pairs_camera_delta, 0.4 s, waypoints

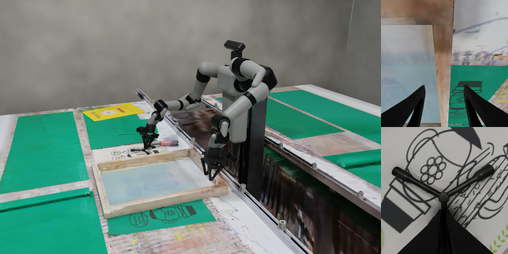R -257 116 2017, -22 97 -7, -88 -17 44, 6. L 80 209 1506, -19 94 27, 36 32 -88, 50. Camera 818, 0 -94 -34

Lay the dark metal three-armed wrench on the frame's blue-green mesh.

R: position x=+2 y=-47 z=-18 rotation rx=+0.4 ry=-0.6 rz=+0.2 grip=-6 | L: position x=-2 y=-1 z=-1 rotation rx=+0.0 ry=+0.2 rz=+0.0 grip=+1
